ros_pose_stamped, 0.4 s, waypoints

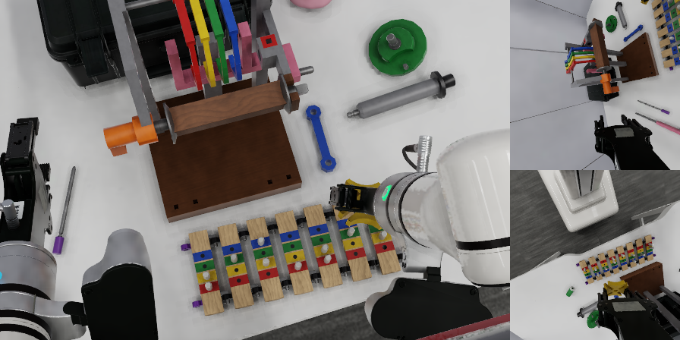R 287 -105 122, 35 -1 -94, 34 93 11, 46. L 382 203 233, 87 -8 -48, -47 14 -87, 50. Camera 110 69 822, 32 -9 -94, -27 -96 0
right_pose: {position: {x: 0.2874, y: -0.1051, z: 0.1224}, orientation: {x: 0.179, y: 0.968, z: 0.026, w: 0.174}}
right_gripper: {position: 0.0456}
left_pose: {position: {x: 0.3822, y: 0.2034, z: 0.2334}, orientation: {x: -0.549, y: 0.664, z: -0.359, w: 0.359}}
left_gripper: {position: 0.0502}

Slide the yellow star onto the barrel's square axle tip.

right_pose: {position: {x: 0.3213, y: -0.1440, z: 0.1673}, orientation: {x: 0.396, y: 0.899, z: 0.058, w: 0.180}}
right_gripper: {position: 0.0331}
left_pose: {position: {x: 0.3823, y: 0.2034, z: 0.2337}, orientation: {x: -0.549, y: 0.664, z: -0.359, w: 0.359}}
left_gripper: {position: 0.0486}
